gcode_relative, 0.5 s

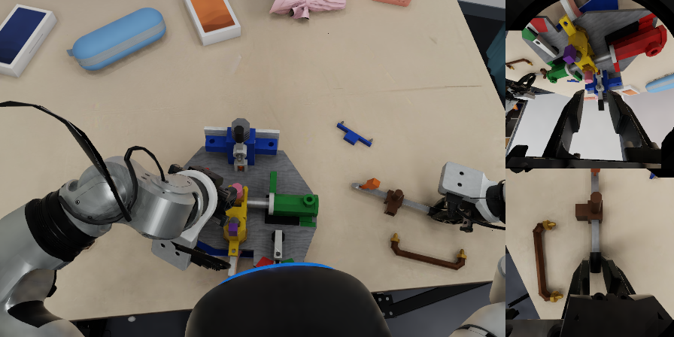R 269 -328 17, 24 44 -86, 89 -46 1, 17. L 279 41 183, 47 -31 -83, 57 82 2, 34. Camera 37 23 696, 46 -5 -89, -11 -99 0

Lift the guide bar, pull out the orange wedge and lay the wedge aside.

T1 G91 G1 X0.5 Y0.2 Z0.0 A0.0 B0.0 C0.0 S0.0
T2 G91 G1 X-9.6 Y30.5 Z21.6 A-3.6 B-6.4 C10.1 S24.7
